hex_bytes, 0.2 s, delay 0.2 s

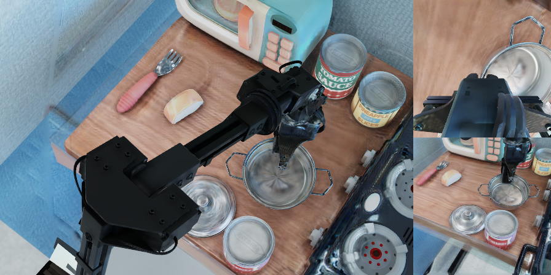R 104 778 337, -1 100 -1, -15 -2 -99, 9. Camera 835, 0 91 40, 100 0 0

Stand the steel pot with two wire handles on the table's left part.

6C07DE78E800800800FFF
